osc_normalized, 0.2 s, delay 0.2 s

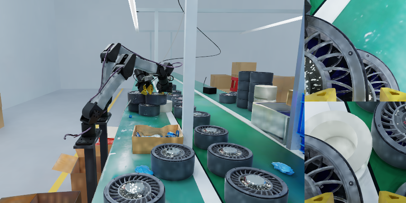R 407 304 148, 21 74 -64, 96 -27 0, 34. L 285 290 150, 38 -52 -77, -81 -58 0, 34. Camera 255 -1132 369, 4 98 -19, 100 -4 0

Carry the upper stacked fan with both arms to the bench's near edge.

[-0.004, 0.001, -0.001, -0.002, 0.002, 0.001, 0.30, 0.000, 0.000, 0.000, 0.000, 0.000, 0.000, 0.29]
